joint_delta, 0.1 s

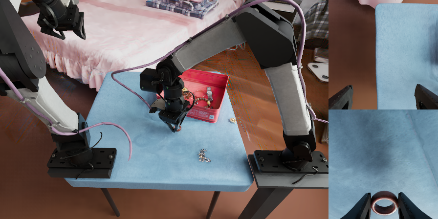R joints 67 121 82 -56 0 6, 143 25 34, -4 -7 -100, 87 -49 0, 28. L joints 12 73 88 -77 6 11, 275 353 310, 46 0 -89, 0 -100 0, 63. Camera -322 33 562, 72 5 -69, 4 -100 -3

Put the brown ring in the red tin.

R440414590350503439472 L500500500500500500501
